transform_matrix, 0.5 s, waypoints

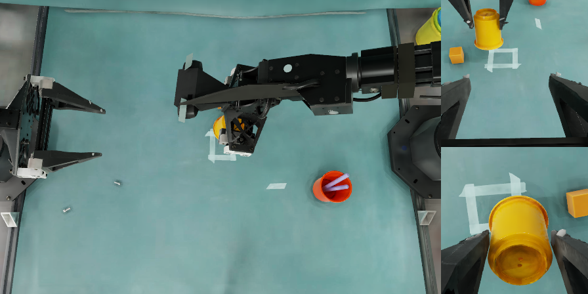R 43 -20 91, 3 22 -97, 99 -10 1, 49. L 0 207 190, -2 -94 -35, -100 2 -1, 66. Camera -132 6 668, 21 -1 -98, -1 -100 1
right matrix: 0.099 0.995 0.032 0.043 0.970 -0.104 0.220 -0.020 0.222 0.010 -0.975 0.091; gripper: 0.049
left matrix: -0.017 -1.000 -0.016 0.000 -0.348 0.021 -0.937 0.207 0.937 -0.010 -0.348 0.190; gripper: 0.066

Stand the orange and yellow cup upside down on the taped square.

right matrix: 0.057 0.998 0.010 0.022 0.995 -0.058 0.080 -0.007 0.081 0.006 -0.997 0.078; gripper: 0.036
left matrix: -0.018 -1.000 -0.015 0.000 -0.347 0.021 -0.938 0.207 0.938 -0.012 -0.348 0.190; gripper: 0.067
